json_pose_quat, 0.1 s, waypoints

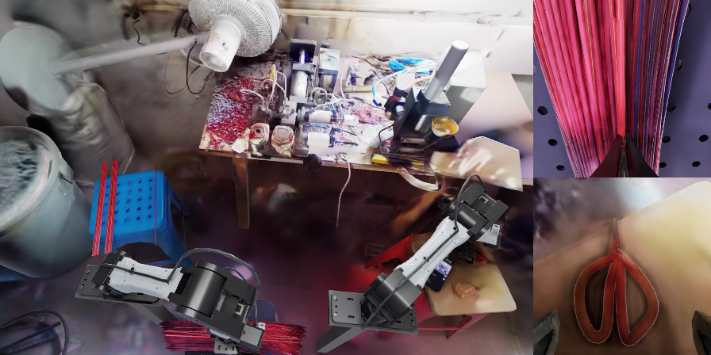R 302 -755 -229, -25 -63 -74, -94 35 1, 98. L -62 47 -243, -1 0 -100, -100 -5 1, 2. Camera -192 -46 838, 55 3 -83, 10 -99 3
{"right": {"position": [0.302, -0.755, -0.229], "rotation": [0.302, 0.534, -0.764, 0.201], "gripper": 0.098}, "left": {"position": [-0.062, 0.047, -0.243], "rotation": [0.002, 0.725, -0.689, -0.003], "gripper": 0.002}}

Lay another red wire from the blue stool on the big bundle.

{"right": {"position": [0.303, -0.760, -0.235], "rotation": [0.298, 0.536, -0.764, 0.204]}, "left": {"position": [-0.062, 0.051, -0.245], "rotation": [-0.005, 0.725, -0.689, -0.004], "gripper": 0.013}}
